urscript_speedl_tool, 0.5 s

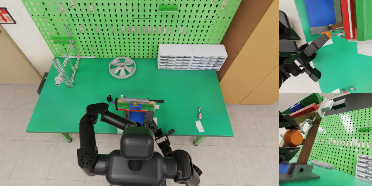R 93 1319 576, -44 -33 83, 4 92 39, 45. L 85 1238 463, 25 89 37, 94 -14 -31, 29. Camera 1428, 0 84 54, 100 0 0

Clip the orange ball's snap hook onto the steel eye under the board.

speedl(in_tool([0.002, 0.008, 0.005, 0.12, 0.00, -0.08]), a=5) # right
rq_move(89) # right
speedl(in_tool([0.000, 0.000, 0.000, 0.00, 0.00, 0.00]), a=5) # left
rq_move(186) # left
